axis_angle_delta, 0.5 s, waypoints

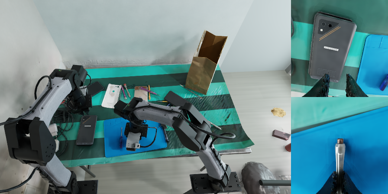R 210 29 20, -18 2 -98, 17 98 -1, 8. L 308 261 135, -2 0 -100, 16 -99 0, 21. Camera -109 5 864, 56 -3 -83, -6 -100 0

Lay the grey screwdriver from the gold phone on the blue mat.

right position: -0.1 -0.2 0.6; rotation: -0.09 0.89 -0.44 0.5; gripper: 0.0
left position: 0.0 0.0 0.0; rotation: 0.20 0.98 -0.02 0.1; gripper: 2.1
